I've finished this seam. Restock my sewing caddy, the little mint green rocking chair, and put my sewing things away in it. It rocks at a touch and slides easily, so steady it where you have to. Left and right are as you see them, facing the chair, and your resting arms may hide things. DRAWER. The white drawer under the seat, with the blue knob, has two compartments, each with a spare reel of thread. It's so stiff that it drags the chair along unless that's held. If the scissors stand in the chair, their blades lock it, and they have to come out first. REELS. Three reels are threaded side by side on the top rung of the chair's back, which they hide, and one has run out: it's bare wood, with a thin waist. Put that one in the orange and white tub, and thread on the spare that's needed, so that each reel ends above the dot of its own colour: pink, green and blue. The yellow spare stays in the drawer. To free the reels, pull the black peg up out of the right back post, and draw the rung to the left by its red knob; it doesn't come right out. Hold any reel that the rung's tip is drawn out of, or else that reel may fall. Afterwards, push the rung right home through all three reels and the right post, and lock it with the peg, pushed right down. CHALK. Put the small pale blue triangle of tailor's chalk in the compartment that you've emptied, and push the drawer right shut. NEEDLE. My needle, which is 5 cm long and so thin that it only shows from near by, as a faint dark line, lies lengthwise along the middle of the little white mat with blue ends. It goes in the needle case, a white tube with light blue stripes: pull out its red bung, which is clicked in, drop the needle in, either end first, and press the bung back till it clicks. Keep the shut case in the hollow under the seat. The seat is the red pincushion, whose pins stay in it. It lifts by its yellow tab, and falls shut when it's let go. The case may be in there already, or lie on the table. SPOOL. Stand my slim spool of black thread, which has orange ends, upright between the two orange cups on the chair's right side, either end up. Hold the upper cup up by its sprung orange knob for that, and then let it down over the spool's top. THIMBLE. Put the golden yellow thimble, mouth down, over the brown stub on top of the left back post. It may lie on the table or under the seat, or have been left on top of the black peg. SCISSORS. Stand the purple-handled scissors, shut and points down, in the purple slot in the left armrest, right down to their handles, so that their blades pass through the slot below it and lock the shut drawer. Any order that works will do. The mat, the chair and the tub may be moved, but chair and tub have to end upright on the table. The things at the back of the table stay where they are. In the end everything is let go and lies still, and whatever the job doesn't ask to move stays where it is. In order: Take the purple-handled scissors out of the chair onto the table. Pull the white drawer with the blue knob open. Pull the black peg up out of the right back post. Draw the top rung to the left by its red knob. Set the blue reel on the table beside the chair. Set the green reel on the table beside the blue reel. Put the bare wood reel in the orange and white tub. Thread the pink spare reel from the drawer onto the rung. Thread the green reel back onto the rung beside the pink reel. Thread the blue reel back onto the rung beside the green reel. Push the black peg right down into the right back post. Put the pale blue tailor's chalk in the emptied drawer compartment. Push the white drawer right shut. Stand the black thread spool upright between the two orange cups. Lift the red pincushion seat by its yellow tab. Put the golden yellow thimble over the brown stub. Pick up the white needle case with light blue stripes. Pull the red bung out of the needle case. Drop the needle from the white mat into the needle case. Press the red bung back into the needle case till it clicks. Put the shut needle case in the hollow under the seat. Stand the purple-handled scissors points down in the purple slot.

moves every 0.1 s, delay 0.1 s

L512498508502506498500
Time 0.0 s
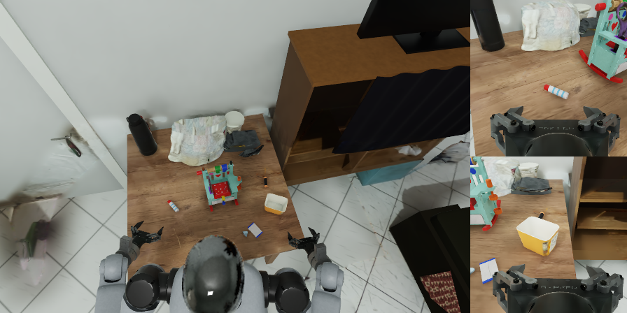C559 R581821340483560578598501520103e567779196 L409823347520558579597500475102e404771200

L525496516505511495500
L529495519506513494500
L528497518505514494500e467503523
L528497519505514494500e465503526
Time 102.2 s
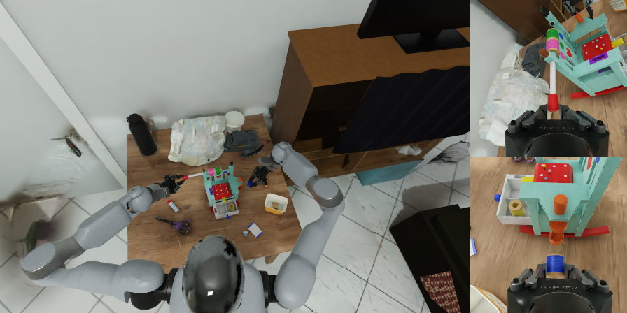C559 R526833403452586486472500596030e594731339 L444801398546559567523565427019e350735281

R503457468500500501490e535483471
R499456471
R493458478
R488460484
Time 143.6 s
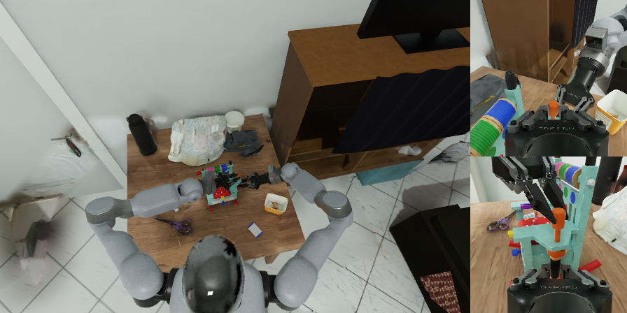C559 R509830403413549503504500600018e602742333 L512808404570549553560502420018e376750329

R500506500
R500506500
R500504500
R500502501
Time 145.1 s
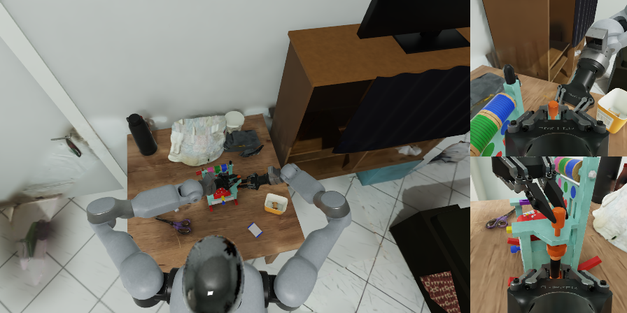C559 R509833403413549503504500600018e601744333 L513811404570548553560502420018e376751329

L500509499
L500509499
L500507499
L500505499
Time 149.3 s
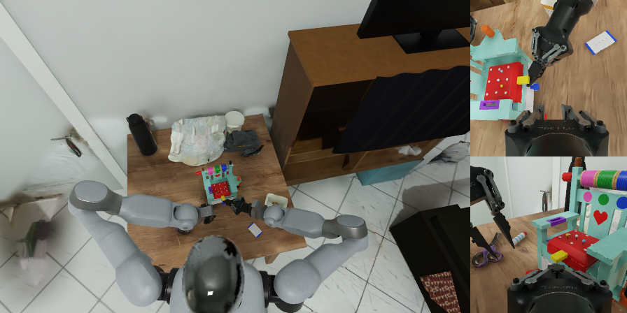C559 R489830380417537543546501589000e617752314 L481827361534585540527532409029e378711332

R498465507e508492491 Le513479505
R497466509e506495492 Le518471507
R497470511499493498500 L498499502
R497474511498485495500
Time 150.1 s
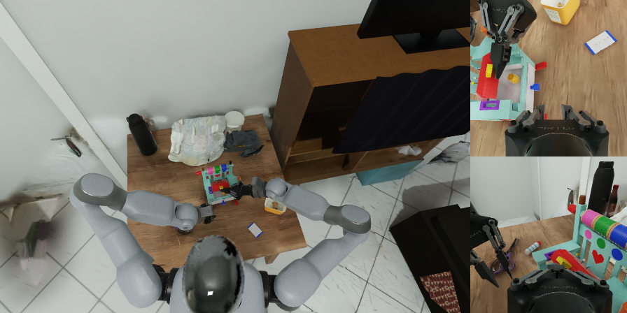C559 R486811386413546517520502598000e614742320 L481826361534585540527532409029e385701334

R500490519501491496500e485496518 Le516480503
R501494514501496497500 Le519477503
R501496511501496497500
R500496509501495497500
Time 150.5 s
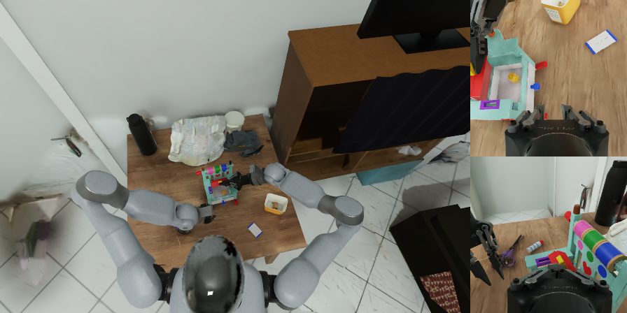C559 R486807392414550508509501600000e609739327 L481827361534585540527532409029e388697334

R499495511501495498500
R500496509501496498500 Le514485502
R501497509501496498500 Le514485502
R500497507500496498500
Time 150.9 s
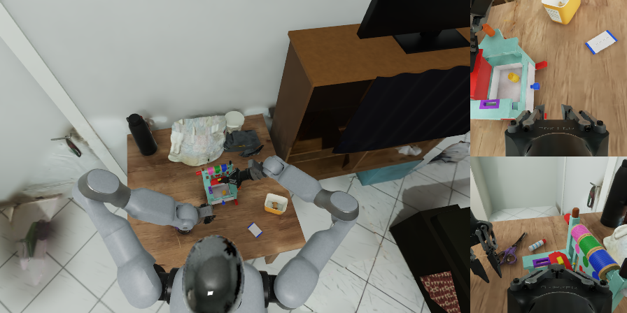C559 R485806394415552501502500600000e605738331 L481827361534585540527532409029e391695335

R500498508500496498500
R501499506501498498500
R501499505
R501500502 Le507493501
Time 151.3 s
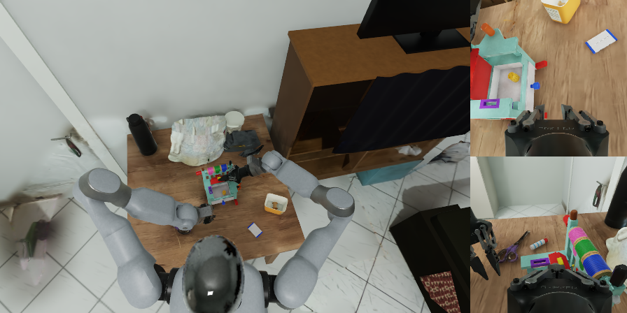C559 R485805397416554497497500600000e602737334 L481827361534585540527532409029e392693335

Le506494501
hold
hold
hold
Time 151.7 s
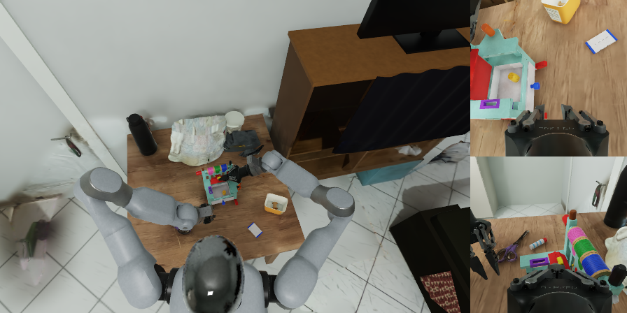C559 R485805397416555497497500600000e602737334 L481827361534585540527532409029e393693335

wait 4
L502499505501493497500
L505499509502485494500
L507499509502483492500
L507499508502484492500
L506498510502483492500
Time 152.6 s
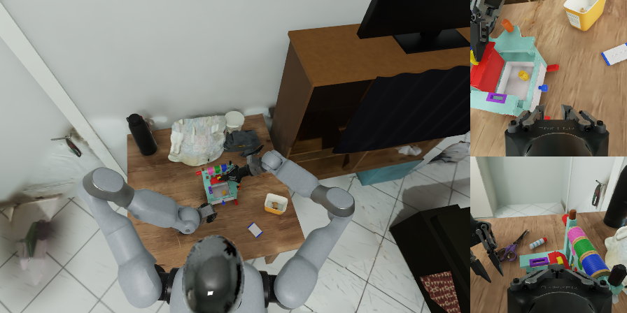C559 R485805397416555497497500600000e602736334 L482826365532581549547531417029e393698338

L507498509502483492500e495528508
L507498510502483492500e496530509
L507499509501483491500
L507499511502483492500
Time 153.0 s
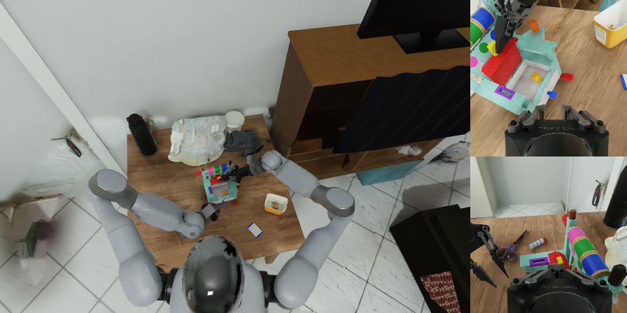C559 R485805397416555497497500600000e602736334 L484825369527576559570526433029e392708341

L506499511502483492500
L507499510502483492500
L506499511502483492500
L507498511502483492500e512527510
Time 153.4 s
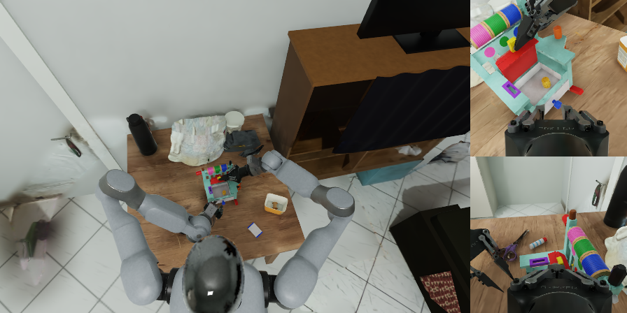C559 R485805397416555497497500600000e602736334 L487825374520571567587519454029e396717346

L505498512502482493500e514525509
L506499511502483492500
L507499511502483492500
L505501512502483493500
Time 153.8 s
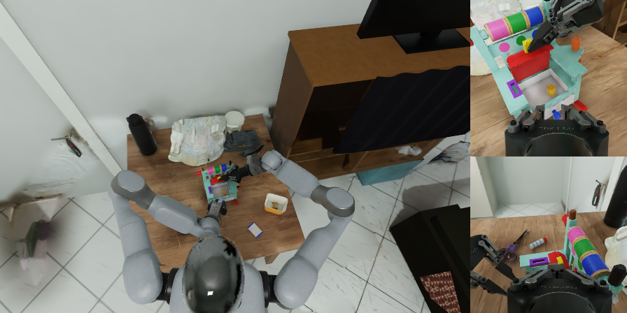C559 R485805397416555497497500600000e602736334 L489824378510568573597509478029e402726350

L506501512502484493500e524510509
L503504512501491496500e516502505
L502505510
L499505509
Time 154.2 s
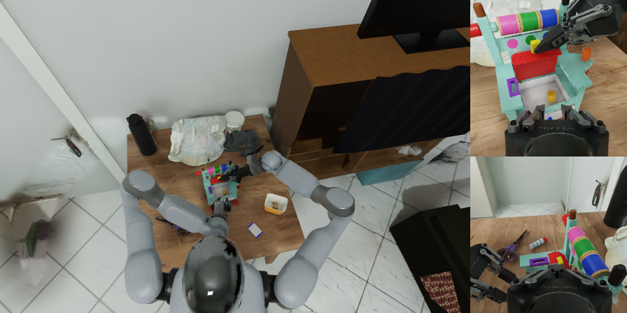C559 R485805397416555497497500600000e602736334 L491825382503566575600502494029e409730352

L499505507
L499505506
L499505505e505496502
L499505505e506495502
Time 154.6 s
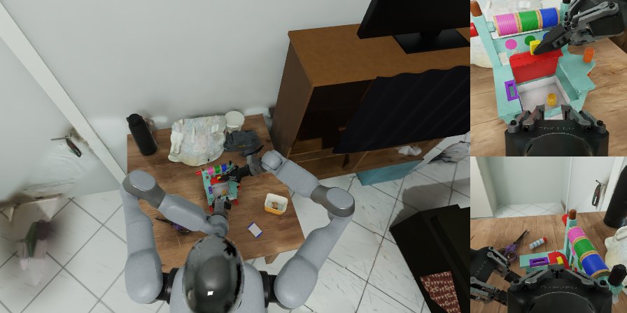C559 R485805397416555497497500600000e602736334 L491827384503566575600502494029e409730352

L500502506
L499502504
L499501502
hold
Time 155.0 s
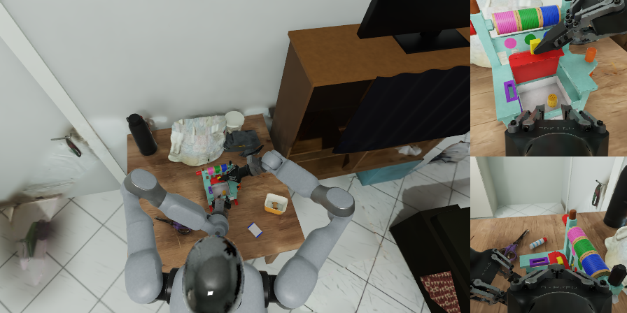C559 R485805397416555497497500600000e602736334 L491828386503566575600502495029e411729353

hold
L500504505
L501508509
L500509511
L500508509
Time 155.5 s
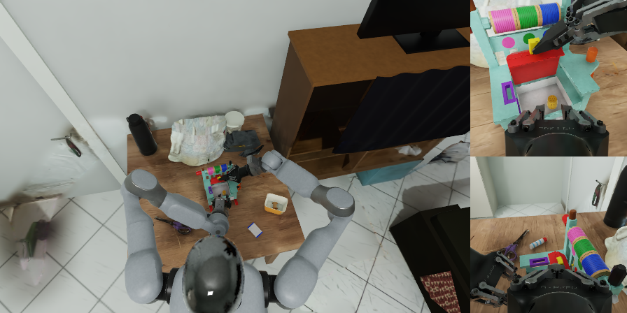C559 R485805397416555497497500600000e602736334 L491830388503566575600502494029e411730353

L500507507
L500504504
L500503503
L500504504
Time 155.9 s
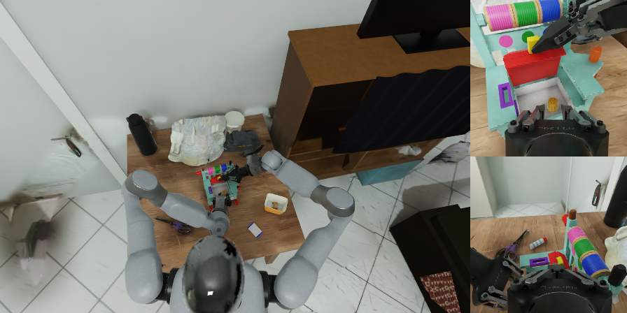C559 R485805397416555497497500600000e602736334 L491832390503566575600502495029e411731353

L500505505
L500505505
L500504503
L500503502500499500482
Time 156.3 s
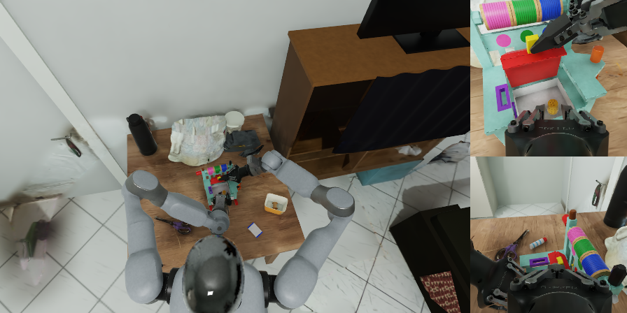C559 R485805397416555497497500600000e602736334 L491833392503566575600502495029e411732353

L500502501500499500482
L499501500500500500487
L499500500500500500492
L499500500500500500492
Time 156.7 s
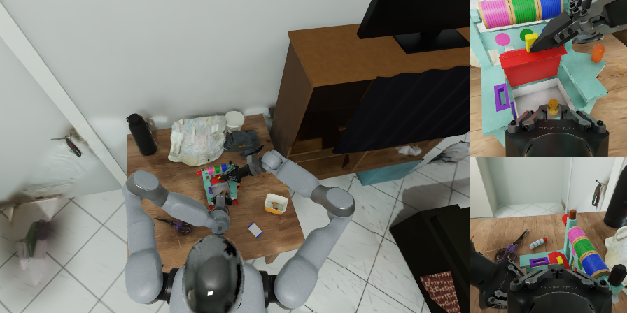C559 R485805397416555497497500600000e602736334 L492834393502566575600502495020e411732353

L499500500500500500492
hold
L499484493
L499467485
L500457482
L498459482
L493457491500502500490
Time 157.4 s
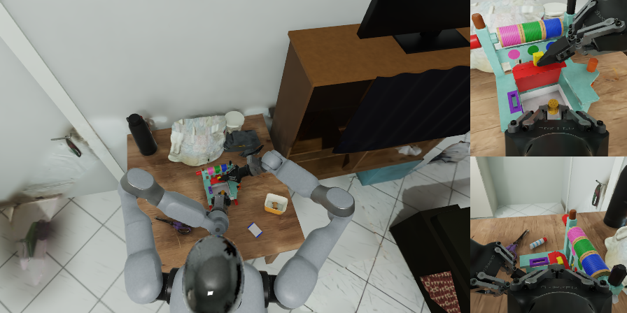C559 R485805397416555497497500600000e602736334 L490822387502566575600503496020e408725352

L491454500500503500490
L489450509501503499490
L489450512501504499490e467465476
L487450514501504499490e467467473
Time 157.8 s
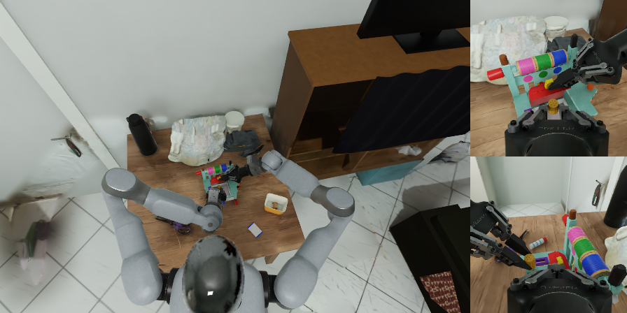C559 R485805397416555497497500600000e602736334 L485804388504566575600503492020e397714345

L487449515501504499490
L485455516501503499490
L484459518501503500490
L482476518500503500490
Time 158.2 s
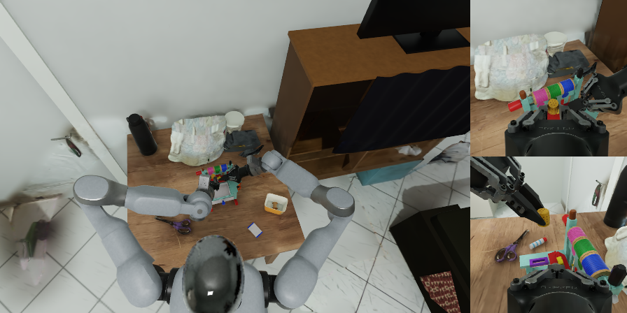C559 R485805397416555497497500600000e602736334 L478786394508566574599504486020e383705334

L482486520501504498490
L481498518501503499490
L483502516500502499490
L488503512e486512489
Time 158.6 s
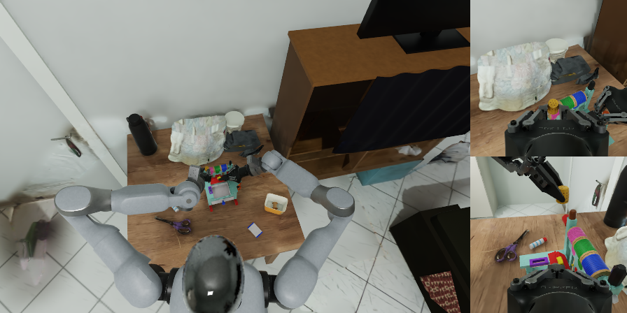C559 R485805397416555497497500600000e602736334 L472782400512566574598503481020e374705325

L489501510500501500490e489512492
L494503507
L496504506
L497505504
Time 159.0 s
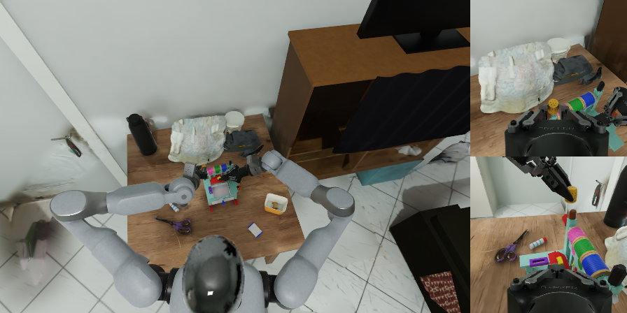C559 R485805397416555497497500600000e602736334 L468783404514566574598503479020e370709322

L497505503500501499490
L497504503
L496505503
L497504503
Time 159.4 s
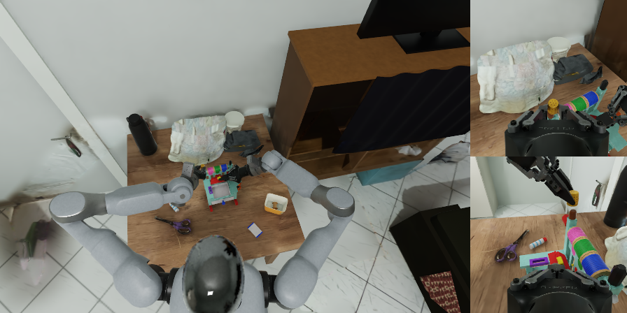C559 R485805397416555497497500600000e602736334 L467785405515566574598502478020e369710321

L498503502
hold
hold
hold
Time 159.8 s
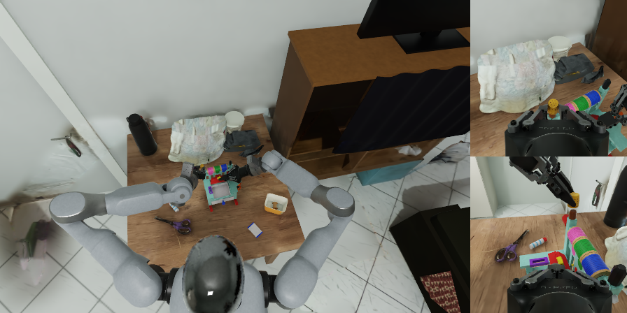C559 R485805397416555497497500600000e602736334 L466786405515566574598502478020e368711321

L500502501
L500506501
L500509501
L500509500
L500507500
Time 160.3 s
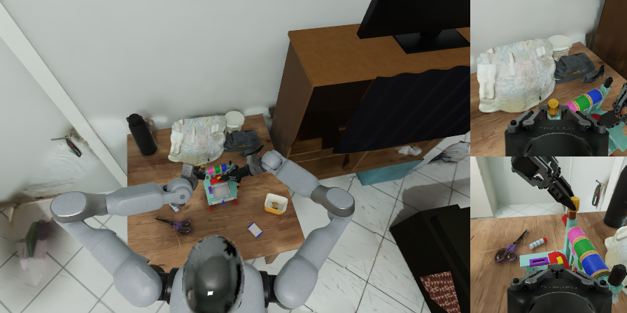C559 R485805397416555497497500600000e602736334 L466788406515566574598502478020e368712321

L501504500
L500505500
L500506500
L500507500
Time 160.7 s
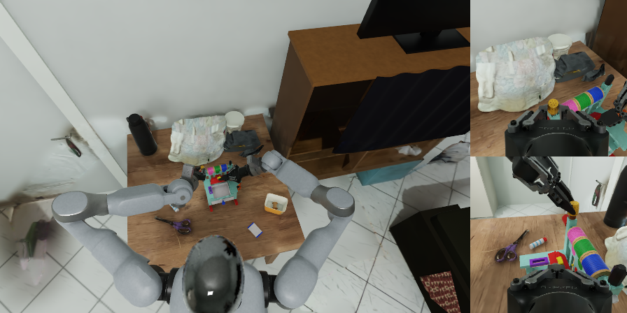C559 R485805397416555497497500600000e602736334 L466790406515566574598502478020e369712321

L500506500
L500504500
hold
hold
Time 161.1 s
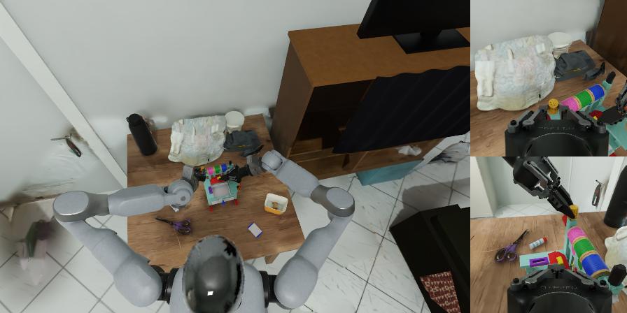C559 R485805397416555497497500600000e602736334 L466793406515566574598502478020e369713322

hold
L500500500501500500517
L500500500501500500517
L500500499500500500513
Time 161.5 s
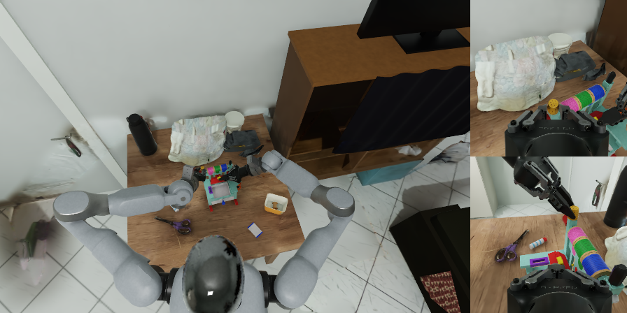C559 R485805397416555497497500600000e602736334 L466793406515565574598502478027e369713322

hold
hold
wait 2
L497488491
L493477482499499500500
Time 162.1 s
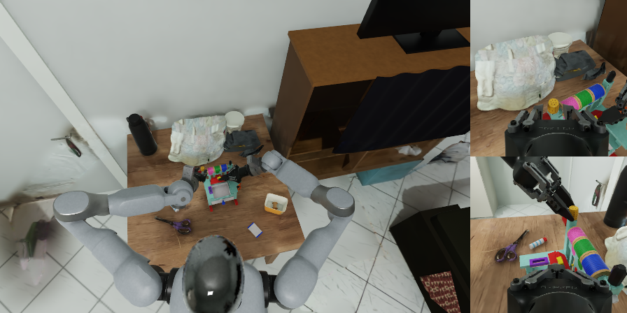C559 R485805397416555497497500600000e602736334 L466793405515566574598502478035e369713322

L497480486
L493498488497496499500
L485514484494491499500
L482519482493489498500
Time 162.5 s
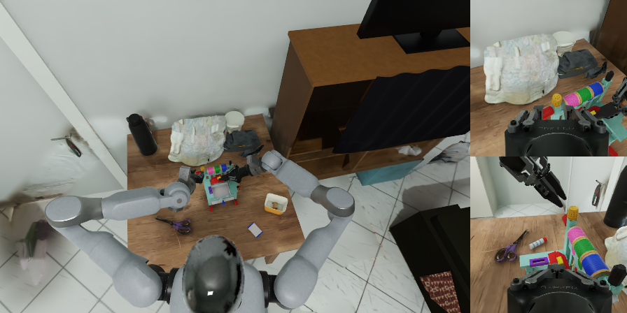C559 R485805397416555497497500600000e602736334 L462788399511568572599501484035e366712317

L481522481492489498500e496513498
R501501497500503501500 L479524482492488499500e495514497
R502503493500506502500 L481522482492489498500
R502505488499506503500 L482522483492489498500
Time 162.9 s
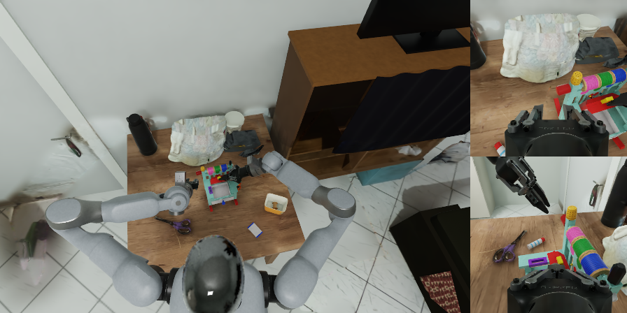C559 R486805397416554501500499600000e603737332 L453797392501576565600497501035e364716316

R501505487499506504500 L481523485493488499500
R501505487500508504500 L481526486492489499500
R501506486500509505500 L481527487492489498500
R500508483500510505500 L480526490494487499500
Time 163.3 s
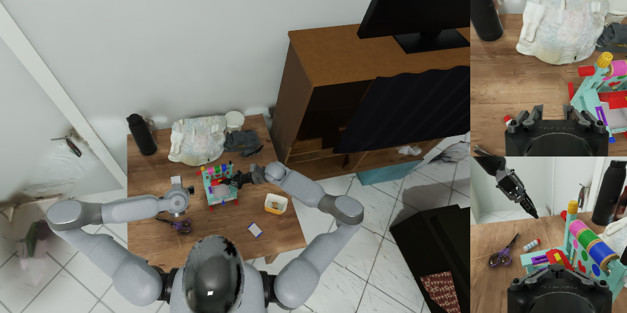C559 R487808393414550511512499599000e610739326 L446807385494582556598496517035e364719316

R500510483500512505500 L480528490495487500500
R500512481500513506500 L482529492495488500500
R500514480500514507500e515522472 L481529493495487500500
R501519479500513507500e512524474 L482530495496487500500
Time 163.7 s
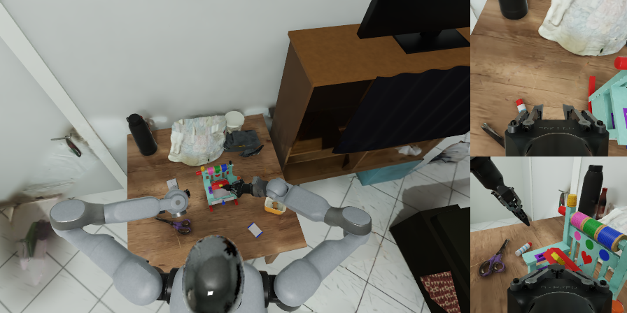C559 R488812389415544528531499595000e616744317 L438817382485586549593497536035e364722317

R500520480501513506500 L482531495496487500500
R500524484501508504500 L482531496495487500500
R499528483500503502500 L482531497496488500500
R501529492 L484529498496489500500
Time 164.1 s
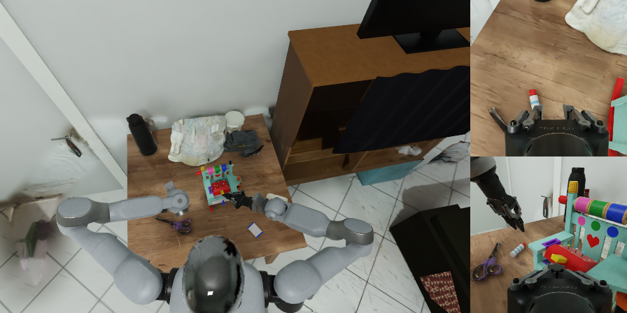C559 R489820383417537542545499589000e619752310 L431829380477589540585499552035e365725320

R500525495 L486525497496490500500
R500519499e496514498 L489519500498492500500
R500511499e498510497 L494511500499495500500
R500507500 L496509499499496500500
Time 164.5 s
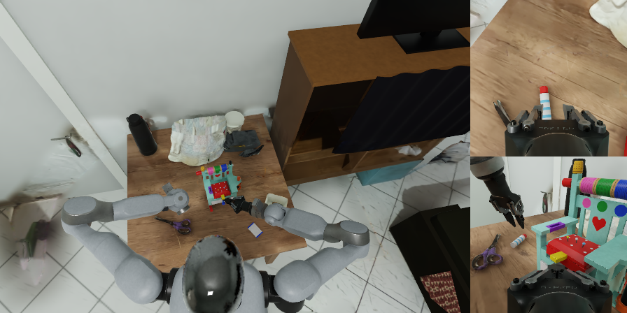C559 R489829381417537542545500589000e618756309 L426838379472590533578501563035e367728322

R500505501 L495510499499496500500
R500505501 L495510499498496500500e500510500
R499505501 L496508499499497500500e500509499
R499504500 L496506501500498500500
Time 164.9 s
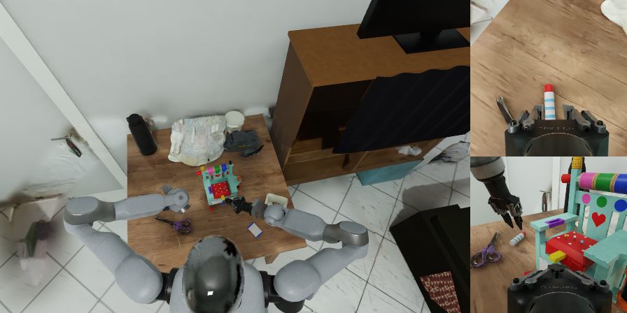C559 R489831381417537543546500589000e618758309 L424841378471591530574502567035e367731322

R499504499 L496506501499498500500
R500504499 L496506500499497500500
R499505499 L498506500
R499504499 L499505500500498500500
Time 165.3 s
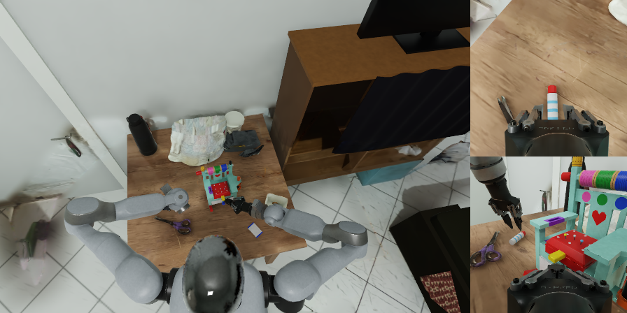C559 R489832381417537543546500589000e617758309 L422844378469591528572503569035e367732322

R499503499 L499503501
L500502500
hold
hold
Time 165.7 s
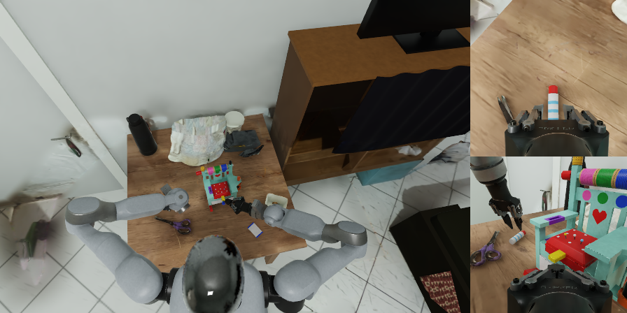C559 R489832381417537542546500589000e617759309 L422845378469591527571503570035e367732323

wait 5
L498507503
L497513504
L495514503
L496508502
L497506503e498509497
